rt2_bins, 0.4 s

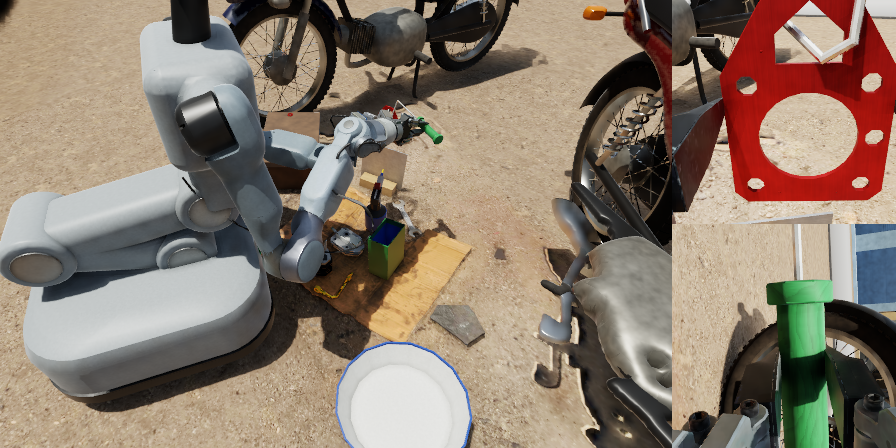R 597 31 460, 93 28 -26, 27 -1 96, 22. L 569 217 383, 86 52 -1, 52 -86 0, 81. Camera -20 -871 1109, 24 66 -71, 94 -35 0

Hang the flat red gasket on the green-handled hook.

0 128 128 128 128 128 128 254 127 126 122 128 128 128 152
